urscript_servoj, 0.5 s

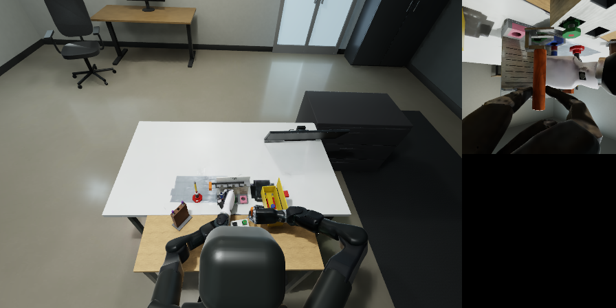R joints -71 -54 91 2 -85 7 -43, 463 -76 153, 72 55 -42, -61 79 -1, 15, tips 5 102 174, 6 137 191, -8 97 125, -27 96 127, -46 98 126. L joints -52 14 -62 25 121 4 -35, 593 83 70, 62 55 -56, 66 -75 -1, 19, tips 36 100 156, 39 144 165, 38 104 106, 57 107 99, 74 111 95. Camera -47 37 1144, 66 0 -75, 3 -100 3
servoj([-1.2446, -0.9365, 1.5842, 0.0327, -1.4840, 0.1163, -0.7483]) # right
rq_move(215) # right
set_thumb([0.005, 0.102, 0.174]) # right
set_index([0.006, 0.137, 0.191]) # right
set_middle([-0.008, 0.097, 0.125]) # right
set_ring([-0.027, 0.096, 0.127]) # right
set_little([-0.046, 0.098, 0.126]) # right
servoj([-0.9147, 0.2411, -1.0779, 0.4423, 2.1046, 0.0628, -0.6179]) # left
rq_move(205) # left
set_thumb([0.036, 0.100, 0.156]) # left
set_index([0.039, 0.144, 0.165]) # left
set_middle([0.038, 0.104, 0.106]) # left
set_ring([0.057, 0.107, 0.099]) # left
set_little([0.074, 0.111, 0.095]) # left

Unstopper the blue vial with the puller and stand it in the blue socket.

rq_move(255) # right
set_thumb([0.005, 0.101, 0.175]) # right
set_index([0.007, 0.137, 0.191]) # right
servoj([-0.9047, 0.2302, -1.0796, 0.4514, 2.1155, 0.0636, -0.6113]) # left
rq_move(255) # left
